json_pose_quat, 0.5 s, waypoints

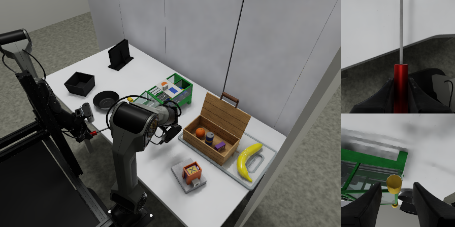R 288 -83 97, 22 60 -77, -97 3 -26, 42. L 57 60 75, 39 -14 -91, -33 -94 0, 18. Camera -122 -603 836, 48 49 -73, 72 -70 0
{"right": {"position": [0.288, -0.083, 0.097], "rotation": [0.314, -0.684, 0.645, 0.132], "gripper": 0.042}, "left": {"position": [0.057, 0.060, 0.075], "rotation": [0.035, 0.963, -0.163, 0.210], "gripper": 0.018}}

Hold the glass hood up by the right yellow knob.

{"right": {"position": [0.296, -0.076, 0.086], "rotation": [0.322, -0.681, 0.646, 0.122], "gripper": 0.037}, "left": {"position": [0.057, 0.059, 0.075], "rotation": [0.034, 0.963, -0.164, 0.212], "gripper": 0.000}}
